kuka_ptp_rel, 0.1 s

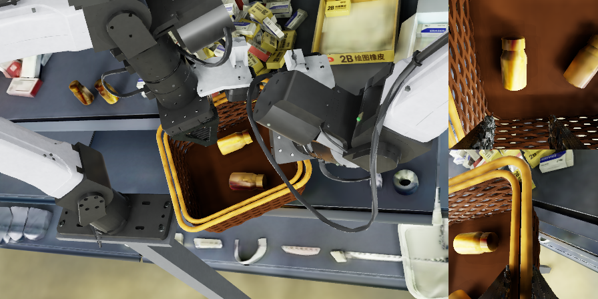R joints 81 83 31 10 21 57, 116 30 73, 47 62 -63, 40 -79 -47, 13. L joints -59 76 55 -70 2 6, 101 136 106, -4 0 -100, -91 -42 3, 40. Camera -255 -194 699, 44 40 -81, 17 -92 -36

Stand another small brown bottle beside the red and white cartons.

R: GRIP(0.0)
L: PTP_REL {A1 -0.10, A2 -0.07, A3 -0.06, A4 0.06, A5 -0.13, A6 -0.10}
L: GRIP(41.1)
